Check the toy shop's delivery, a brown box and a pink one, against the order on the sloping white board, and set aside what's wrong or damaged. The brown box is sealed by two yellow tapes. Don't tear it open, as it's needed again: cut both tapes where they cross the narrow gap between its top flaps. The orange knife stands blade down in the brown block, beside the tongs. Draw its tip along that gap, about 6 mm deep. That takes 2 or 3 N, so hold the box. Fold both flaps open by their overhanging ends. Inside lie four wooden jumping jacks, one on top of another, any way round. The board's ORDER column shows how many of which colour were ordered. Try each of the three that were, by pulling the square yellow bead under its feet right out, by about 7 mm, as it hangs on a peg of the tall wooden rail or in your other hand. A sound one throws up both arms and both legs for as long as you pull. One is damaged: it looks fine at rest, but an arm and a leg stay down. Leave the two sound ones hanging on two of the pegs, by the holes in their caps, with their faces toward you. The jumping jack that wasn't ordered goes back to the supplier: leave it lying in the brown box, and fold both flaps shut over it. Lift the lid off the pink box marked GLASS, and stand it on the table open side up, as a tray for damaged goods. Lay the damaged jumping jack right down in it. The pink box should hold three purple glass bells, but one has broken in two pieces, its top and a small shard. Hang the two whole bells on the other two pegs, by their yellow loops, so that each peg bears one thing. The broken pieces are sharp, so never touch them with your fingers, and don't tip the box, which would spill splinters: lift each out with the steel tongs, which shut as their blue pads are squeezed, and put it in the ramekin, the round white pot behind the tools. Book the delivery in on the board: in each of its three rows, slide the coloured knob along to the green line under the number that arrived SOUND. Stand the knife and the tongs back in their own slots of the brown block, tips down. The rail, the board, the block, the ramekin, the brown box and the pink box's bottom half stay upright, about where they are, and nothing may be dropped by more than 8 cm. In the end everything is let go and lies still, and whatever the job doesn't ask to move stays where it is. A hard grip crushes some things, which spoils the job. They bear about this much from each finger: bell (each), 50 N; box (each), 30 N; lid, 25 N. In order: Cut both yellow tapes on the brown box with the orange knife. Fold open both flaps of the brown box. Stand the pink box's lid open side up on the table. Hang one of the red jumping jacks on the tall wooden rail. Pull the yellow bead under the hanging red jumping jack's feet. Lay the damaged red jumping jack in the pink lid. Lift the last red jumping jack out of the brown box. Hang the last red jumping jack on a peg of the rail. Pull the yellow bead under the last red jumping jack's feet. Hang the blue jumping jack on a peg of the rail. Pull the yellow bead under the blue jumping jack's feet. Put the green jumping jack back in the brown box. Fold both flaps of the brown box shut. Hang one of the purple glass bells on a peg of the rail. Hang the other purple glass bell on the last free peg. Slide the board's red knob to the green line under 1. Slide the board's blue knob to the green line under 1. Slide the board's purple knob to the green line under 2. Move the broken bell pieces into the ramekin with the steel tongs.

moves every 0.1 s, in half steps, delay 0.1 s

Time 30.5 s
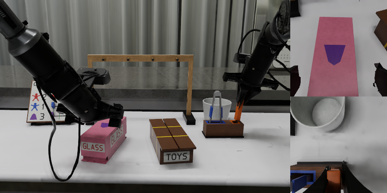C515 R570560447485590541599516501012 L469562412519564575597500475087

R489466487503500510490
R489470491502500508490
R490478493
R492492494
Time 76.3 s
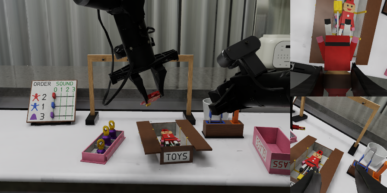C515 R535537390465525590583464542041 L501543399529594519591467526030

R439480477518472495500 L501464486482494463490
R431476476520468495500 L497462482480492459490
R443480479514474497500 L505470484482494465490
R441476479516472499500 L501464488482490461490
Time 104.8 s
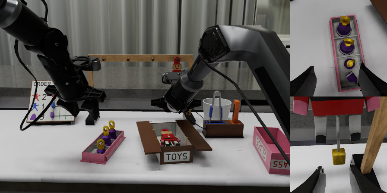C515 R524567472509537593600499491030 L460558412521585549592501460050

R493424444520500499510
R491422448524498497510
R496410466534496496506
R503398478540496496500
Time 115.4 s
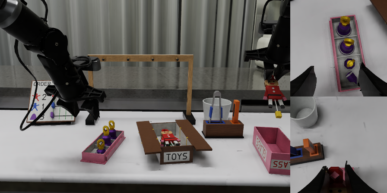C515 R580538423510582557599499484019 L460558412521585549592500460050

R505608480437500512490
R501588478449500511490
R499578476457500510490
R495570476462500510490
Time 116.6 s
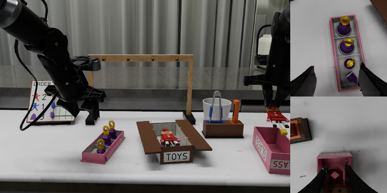C515 R583558424506597525599498484019 L460558412521585549592500460050

R490538468474500507490
R490534468476500507490
R490534468476500507490
R488534467476498507490
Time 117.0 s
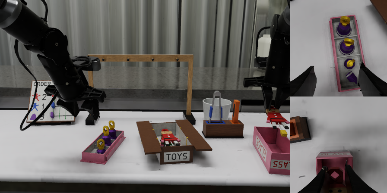C515 R583558424506597524599498484019 L460558412521585549592500460050

R490534466476500507490
R490528470480500507490
R493518478486500505490
R495508486492498502490
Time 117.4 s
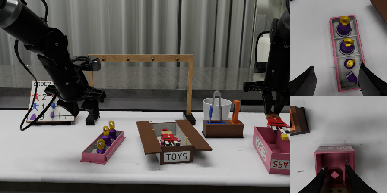C515 R582562422504598517599499484019 L460558412521585549592500460050

R498504492
R498502494
hold
hold
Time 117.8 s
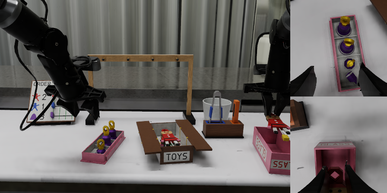C515 R582562421504599515599499484019 L460558412521585549592500460050

hold
R500524498
R500548498
R500566500
R502568504
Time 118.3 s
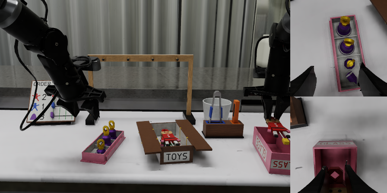C515 R582566420503599514599499485019 L460558412521585549592500460050

R502554504
R502542506
R502534506
R502532506
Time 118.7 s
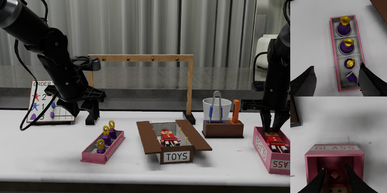C515 R582575420503599514599499485019 L460558412521585549592500460050

R500528504
R500524502
R502522502
R502522504
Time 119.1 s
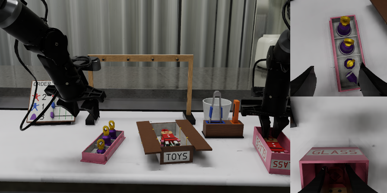C515 R582578420503599514599499486019 L460558412521585549592500460050

R502522504
R502518502
R500512502
R500508502
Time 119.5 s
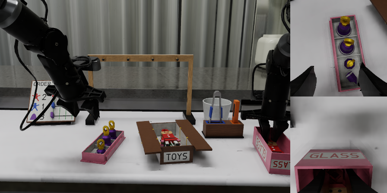C515 R582581420503599514599499486019 L460558412521585549592500460050

R500508502
R500508502
R502508502
R502506502
R500506502
R500504502
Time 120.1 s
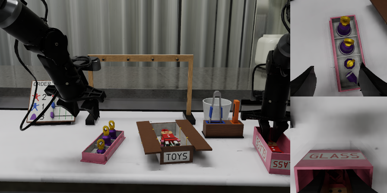C515 R582581420503599514599499486019 L460558412521585549592500460050

hold
hold
hold
hold
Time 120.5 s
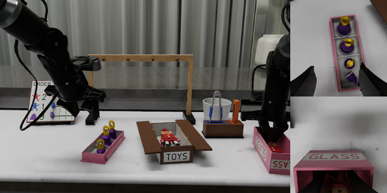C515 R582581420504599515599499486019 L460558412521585549592500460050

R500500500500502502514
R502500500498502502509
R500500500498500502506
hold
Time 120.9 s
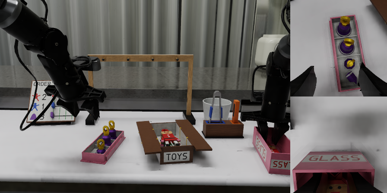C515 R582582420503599515599499485025 L460558412521585549592500460050

hold
hold
hold
hold
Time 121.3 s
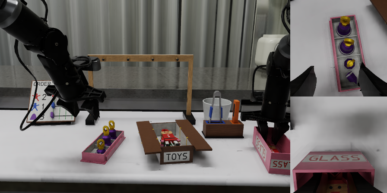C515 R582582420503599515599500485025 L460558412521585549592500460050

R500468498
R502436498
R490414497502498498522
R480400497504498496520
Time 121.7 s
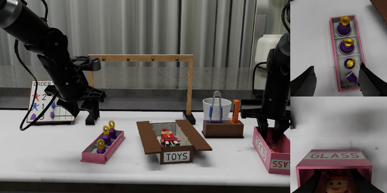C515 R582579420502599513599500485032 L460558412521585549592500460050

R452418499508494496510
R426442498510492495500
R412462495510490493500
R409472493510490493500
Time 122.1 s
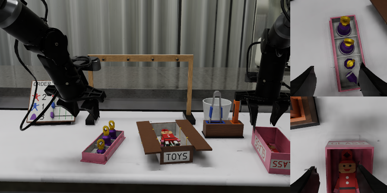C515 R572567419502599516599500488046 L460558412521585549592500460050

R414474495512490493500
R416472499514490493500
R414472499516490495500
R414472499518488497500
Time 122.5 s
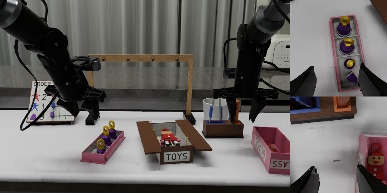C515 R559564418503598519600498493046 L460558412521585549592500460050

R414472499518488497500
R412476501518488497500
R412480501518488499500
R412484501518488499500
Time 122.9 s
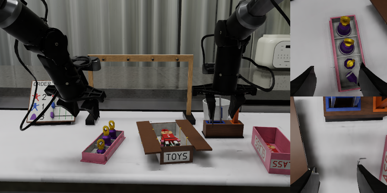C515 R543561417502597526600498500046 L460558412521585549592500460050

R412490501516488501500
R410494503516488501500
R416498503514488501500
R438498505512490499500
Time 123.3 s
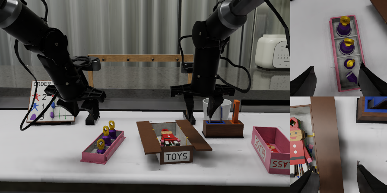C515 R531561417499595530600499505046 L460558412521585549592500460050

R450502505510492499500
R454506507508492500500
R456506508510494499500
R460506508510494499500
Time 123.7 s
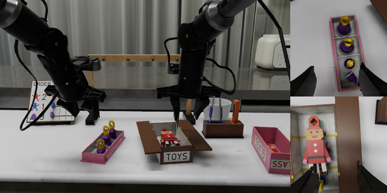C515 R522562416498595532600499509046 L460558412521585549592500460050

R466502510510494501500
R472500510508494502500
R474500509508494500500
R474498507508494500500
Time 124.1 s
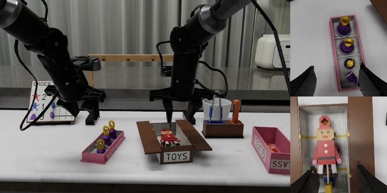C515 R518563416497594533599500510046 L460558412521585549592500460050

R472496510510496501500
R475494511510496501500
R481494513510496501500
R487494513508496500500
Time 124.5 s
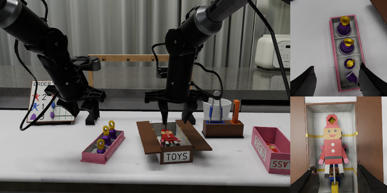C515 R516564415496594533599500511046 L460558412521585549592500460050

R489492513508496500500
R491492513508496500500
R491490513510496499500
R491490513510496499500
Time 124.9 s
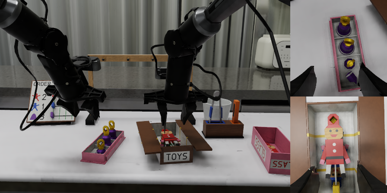C515 R515565415496594533599500511046 L460558412521585549592500460050

R493490510508496500500
R496492506
R498496504
R498496504
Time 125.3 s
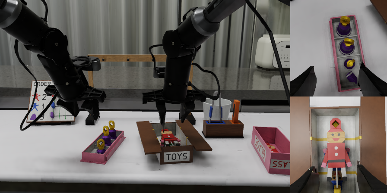C515 R514564416496593536599499513046 L460558412521585549592500460050

R498496502
hold
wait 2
R500506530496500498500
R497514558490500499500
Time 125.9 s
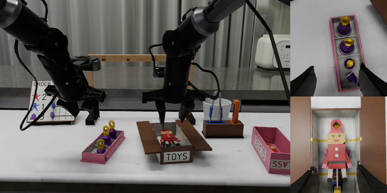C515 R513563418496593537599499513046 L460558412521585549592500460050

R498522570486498497500
R507526550484500495500
R509536526486500497500
R509540510490502499500
